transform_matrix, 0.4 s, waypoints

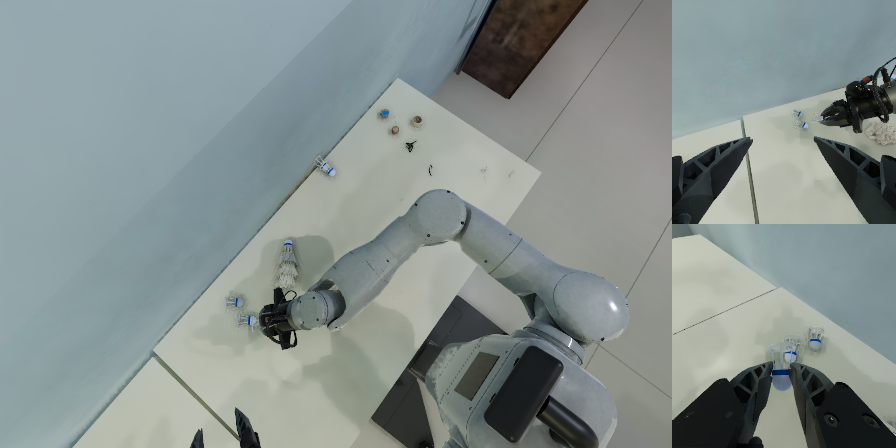R 452 227 96, 44 56 -71, 78 -63 -2, 22. L 358 416 246, 75 -29 -59, -36 -93 1, 79. Camera 316 88 1045, 17 -20 -96, -76 -65 0
right matrix: 0.456 0.776 0.436 0.452 0.538 -0.631 0.559 0.227 0.709 -0.021 -0.705 0.096; gripper: 0.022
left matrix: 0.551 -0.358 0.754 0.358 -0.205 -0.934 -0.293 0.416 0.809 0.007 -0.588 0.246; gripper: 0.079

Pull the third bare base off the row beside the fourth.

right matrix: 0.435 0.791 0.429 0.434 0.555 -0.611 0.564 0.251 0.709 -0.007 -0.705 0.094; gripper: 0.007
